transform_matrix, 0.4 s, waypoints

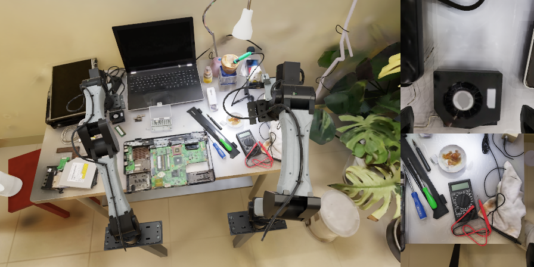R 273 -269 318, 46 0 -89, 3 -100 1, 98. L 553 331 58, 26 4 -97, 18 -98 0, 84. Camera -165 -22 972, 51 -3 -86, -11 -99 -2
right matrix: 0.888 0.026 0.459 0.273 0.027 -1.000 0.004 -0.269 0.459 0.009 -0.889 0.318; gripper: 0.098
left matrix: 0.950 0.178 0.256 0.553 0.172 -0.984 0.045 0.331 0.260 0.001 -0.966 0.058; gripper: 0.084

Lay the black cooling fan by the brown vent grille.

right matrix: 0.888 0.025 0.460 0.273 0.027 -1.000 0.004 -0.269 0.460 0.009 -0.888 0.318
left matrix: 0.971 0.150 0.189 0.544 0.148 -0.989 0.025 0.330 0.191 0.004 -0.982 0.018; gripper: 0.086
